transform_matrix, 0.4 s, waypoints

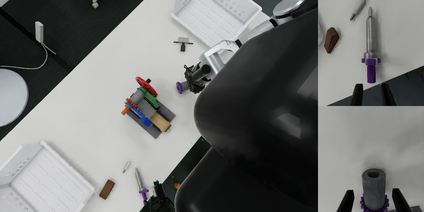R 247 -227 58, 17 7 -98, -87 49 -11, 63. L 31 307 52, 54 23 -81, -45 -74 -51, 29. Camera 170 86 932, 13 -14 -98, -75 -66 0
right matrix: -0.470 -0.866 0.170 0.247 -0.871 0.486 0.073 -0.227 -0.146 -0.113 -0.983 0.058; gripper: 0.063
left matrix: 0.714 -0.447 0.538 0.031 -0.636 -0.736 0.233 0.307 0.292 -0.508 -0.810 0.052; gripper: 0.029

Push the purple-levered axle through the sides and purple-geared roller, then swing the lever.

right matrix: -0.469 -0.865 0.180 0.249 -0.870 0.487 0.071 -0.224 -0.149 -0.123 -0.981 0.033; gripper: 0.064
left matrix: 0.714 -0.446 0.540 0.046 -0.635 -0.737 0.231 0.312 0.295 -0.508 -0.810 0.032; gripper: 0.030
